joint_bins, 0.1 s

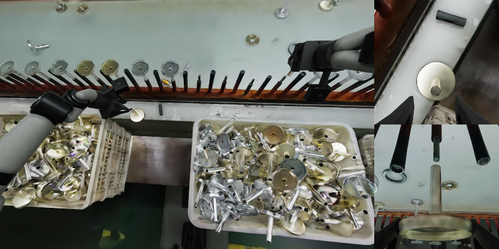R joints -48 52 -32 -89 -88 -57 -29, 624 -295 250, 54 -1 -84, 0 100 -1, 63. L joints -18 65 -22 -111 13 39 -54, 518 280 115, 22 -36 -91, -86 -50 -1, 37. Torso joints 706. Base. Camera 290 -8 651, 30 8 -95, 7 -100 -7

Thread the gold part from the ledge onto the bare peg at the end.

128 127 128 129 126 128 129 126 128 128 128 128 128 128 128 108 128 128 128 128
